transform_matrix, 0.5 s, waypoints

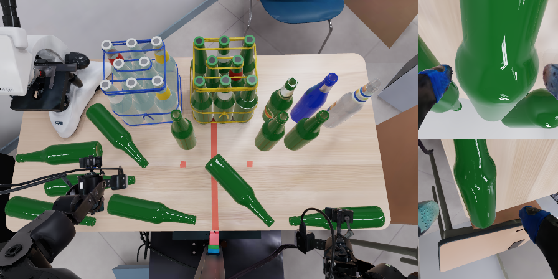R 97 -324 111, 33 -37 -87, 93 0 36, 88. L 232 382 32, 11 41 -91, -99 -6 -15, 91. Camera 155 -4 873, 25 2 -97, -1 -100 -2
right matrix: 0.134 0.935 0.329 0.097 0.930 -0.004 -0.369 -0.324 -0.343 0.355 -0.870 0.111; gripper: 0.088
left matrix: 0.118 -0.987 0.111 0.232 -0.910 -0.063 0.410 0.382 -0.397 -0.149 -0.905 0.032; gripper: 0.091

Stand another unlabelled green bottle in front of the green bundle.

right matrix: 0.093 0.950 0.297 0.098 0.915 0.036 -0.403 -0.335 -0.394 0.309 -0.866 0.094
left matrix: 0.118 -0.987 0.112 0.232 -0.910 -0.062 0.410 0.382 -0.398 -0.150 -0.905 0.032; gripper: 0.093
